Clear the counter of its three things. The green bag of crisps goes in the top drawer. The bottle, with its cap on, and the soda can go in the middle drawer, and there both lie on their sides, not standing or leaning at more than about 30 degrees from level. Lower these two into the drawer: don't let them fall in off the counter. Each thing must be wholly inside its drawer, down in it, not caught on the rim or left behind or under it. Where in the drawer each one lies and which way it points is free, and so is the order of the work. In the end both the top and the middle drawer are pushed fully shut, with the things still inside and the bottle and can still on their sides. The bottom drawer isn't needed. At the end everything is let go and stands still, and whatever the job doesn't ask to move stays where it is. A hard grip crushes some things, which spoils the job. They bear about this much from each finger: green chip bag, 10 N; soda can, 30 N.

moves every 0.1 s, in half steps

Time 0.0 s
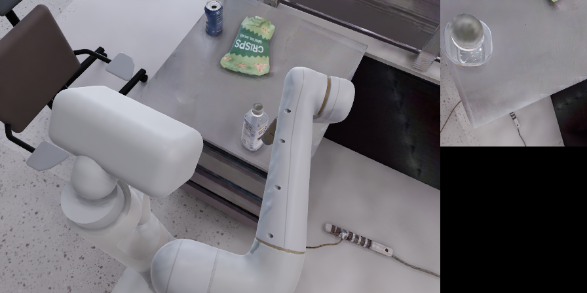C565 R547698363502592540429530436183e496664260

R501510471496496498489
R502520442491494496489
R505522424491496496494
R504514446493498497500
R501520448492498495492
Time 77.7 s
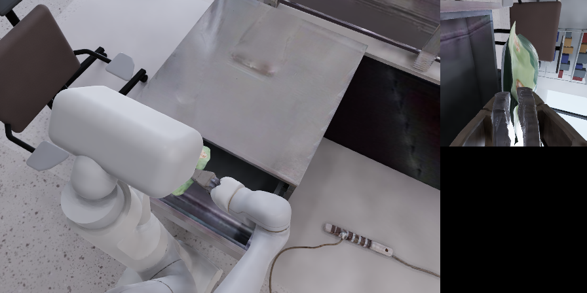C565 R481731336428537559532593480006e468663237

R497562511496504498500
R496576509492504498500
R495550508
R495550510496502500500
R497564514495506499500
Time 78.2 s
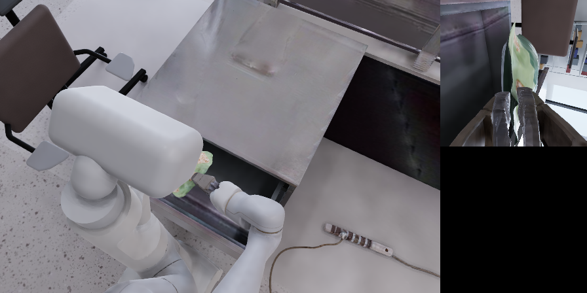C565 R482746338433541561533591475006e472662240

R496574512492504498500
R494548509
R495550510496502500500
R497566514495506499500
R495576510492504498500
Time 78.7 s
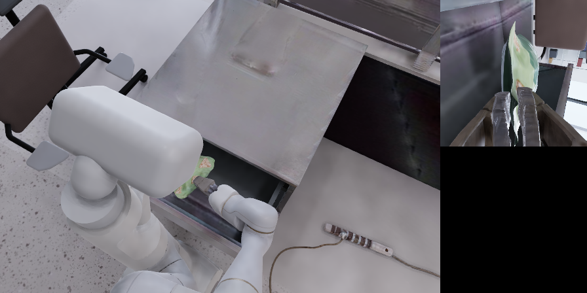C565 R482761341437546563534589470006e479662246

R494550506496502500500
R495550508494504501500
R500566512493506500500
R498576508492506498500
R498552504495504499500
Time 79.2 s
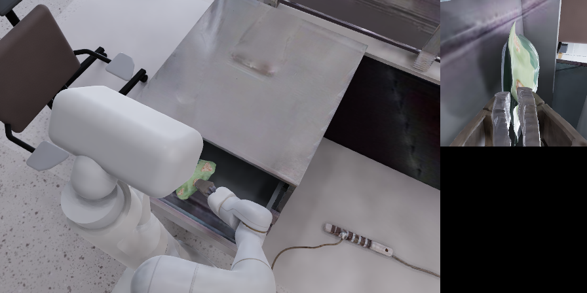C565 R482775344441550564535587465006e488663254

R496544500
R499546503497502502500
R497546499495504503500
R497538499
R498534497
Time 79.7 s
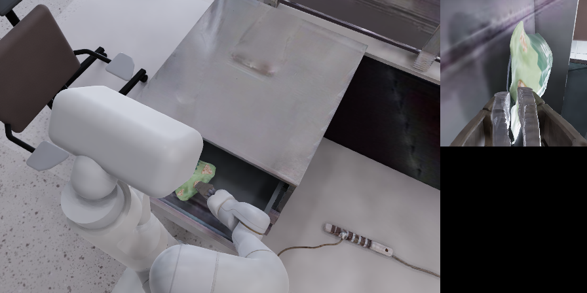C565 R482785345442550564535586463007e497665260

R498528497
R499524498
R499520498
R499518498
R499516498
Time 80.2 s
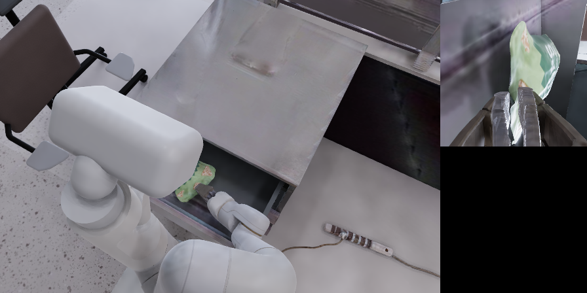C565 R482789345442550564534586463008e502667262

R499516498
R499516498
R499512498497500499522
R499508498497500499522
R497504499498500501512
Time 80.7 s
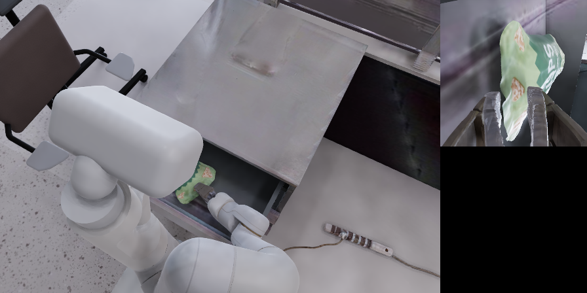C565 R482791344443551564535586462029e504668262

hold
hold
hold
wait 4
R525468473498498497500
R548438445497498495500
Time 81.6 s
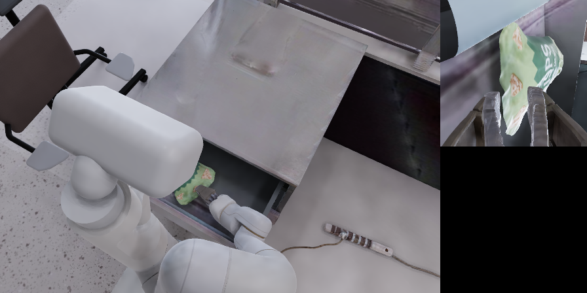C565 R485788340442552562534585460029e499667259

R557414444490498483494
R550406448482496474494
R545400447483492468491
R543404443483492468494
R533430442486494473494
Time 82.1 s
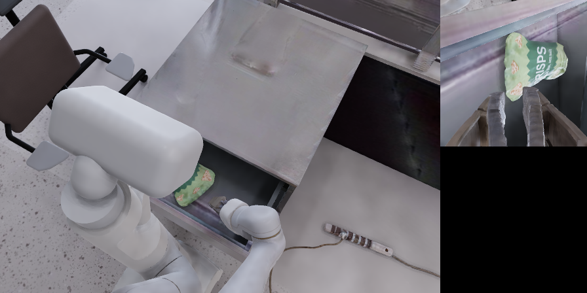C565 R496768323452574546552567447018e471664237

R523452441490498480500
R518466433491500485500
R514476454494500490500
R511486453494502490500
R508490436493500488500
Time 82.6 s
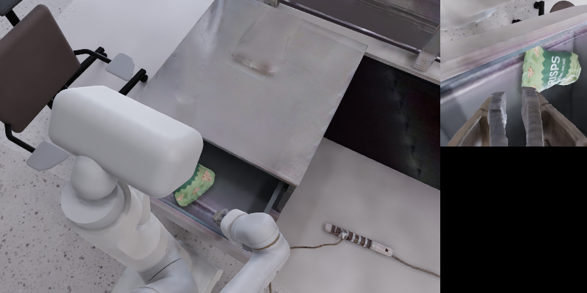C565 R499762309460583538560555443015e458666228

R508488425493500488500
R506490449495500491500
R505492450495500491500
R507496435492500491500
R508496425493500488500
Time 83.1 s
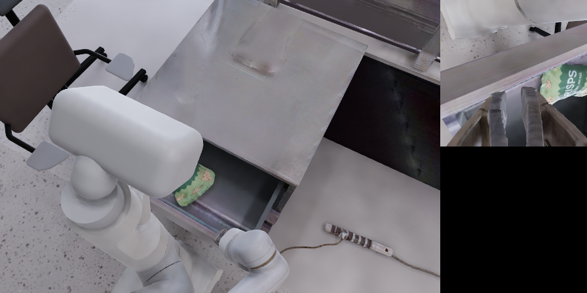C565 R500762295465588532565547440015e448668224

R505496450495500491500
R504524467497502495500
R505552469497502495500
R504562465495500496500
R506564487
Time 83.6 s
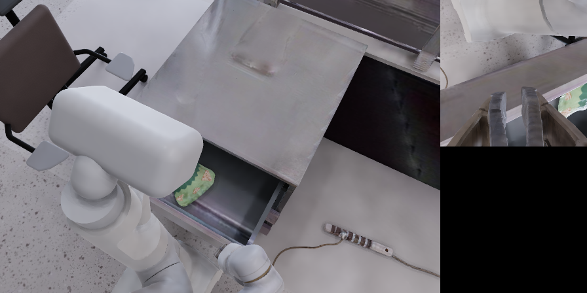C565 R501771285471591528567541438015e445669223

R510568508
R507558515
R511530526
R520508540500500500500
R529498559505510501500
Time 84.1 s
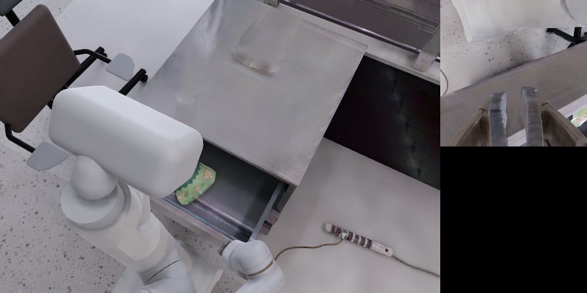C565 R504781290470591528566541436015e455666228

R537494576510518501500e545484536
R528494560508516502500e534488529
R526496557507520503500
R527500559508524505500
R523498556509520504500
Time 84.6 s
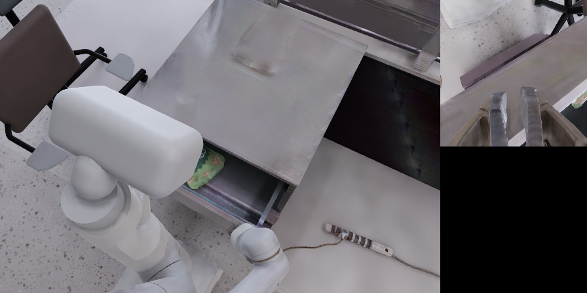C565 R511780304473589538553547429014e463664233

R528496565511522503500
R529496571511526503500
R525496564508522502500
R524494565509520504500
R525496567510524505500
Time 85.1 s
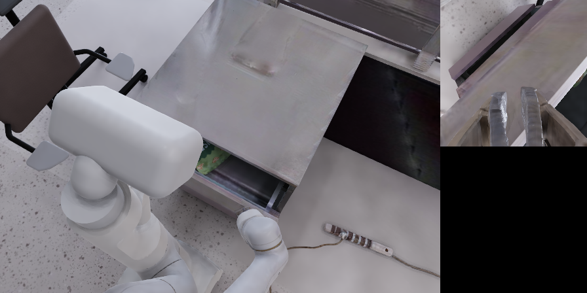C565 R518780320482583552532555423014e470663238

R524498563509520504500
R522496564508520502500
R524498563509522504500
R523498561508520502500
R511498538505510501500
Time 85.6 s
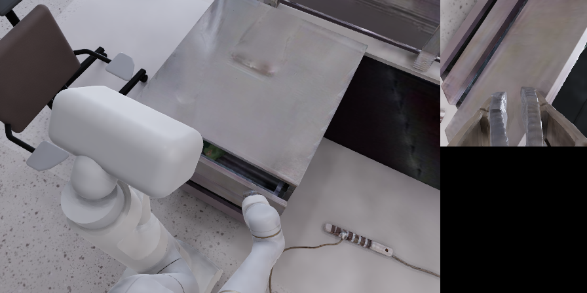C565 R524780335491579561515562423014e476662243

R507496531505506501500
R512498530504510502500
R510498531503510501500
R509496530504508500500
R506496525504504500500
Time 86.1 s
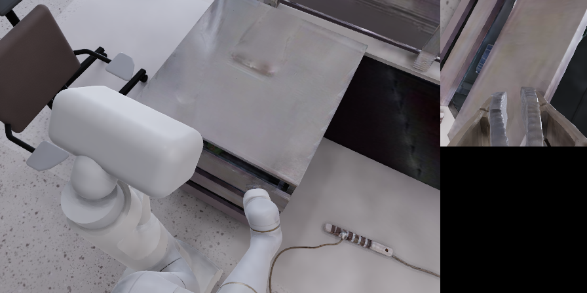C565 R527779340495577564507564424014e479662245

R505498520503504501500
R504498518
R504496518503502501500
R504496518503504501500
R504496518
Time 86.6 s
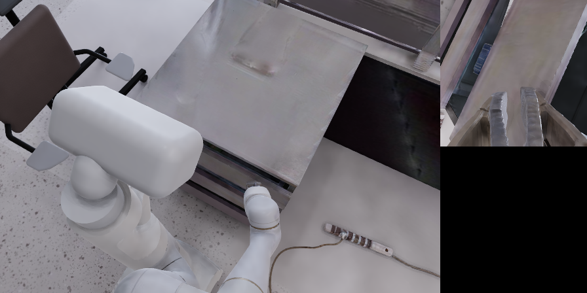C565 R527780343496576565503565424013e480662246

R507494519
R506492517
R506490517
R506490517
R506490517
R506490517
R506490517
R506490517
R506490517
R504464488503502498509
R503438458503502498509
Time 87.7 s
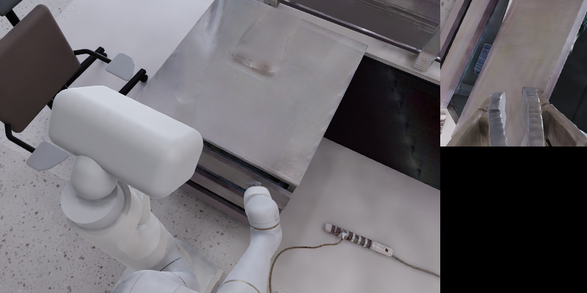C565 R527777341496576565503565424019e477662244

R502420433504500495540
R505418420502502496540
R507424423502504496540
R508430429502504496540
R507458458503504498540
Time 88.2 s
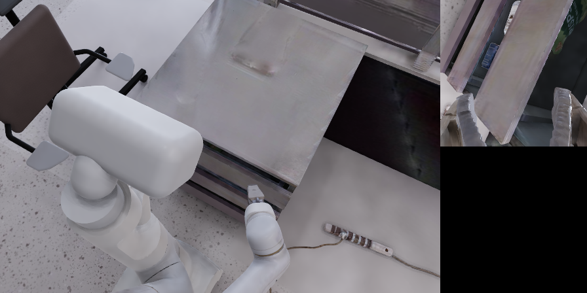C565 R527760324496576565504565424093e458664231

R507482484503504498540
R502496496500500500528
R502498496499500498513
R502498496
R502498496
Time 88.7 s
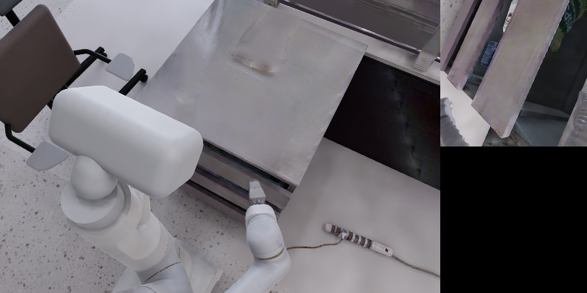C565 R527759323497575566504566425128e456664231

R502498496
hold
hold
hold
hold
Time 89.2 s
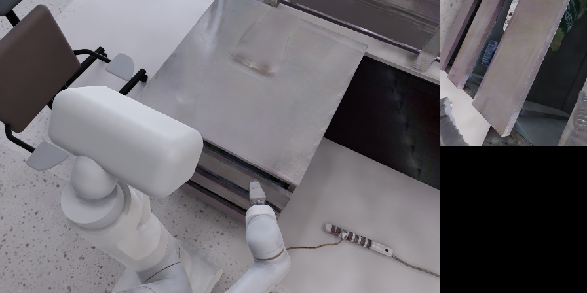C565 R527759323497576565504566425128e456664230

hold
hold
hold
hold
hold
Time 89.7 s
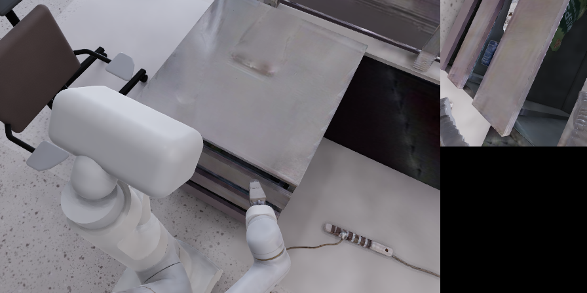C565 R527759323497576566504566425128e456664230

hold
hold
hold
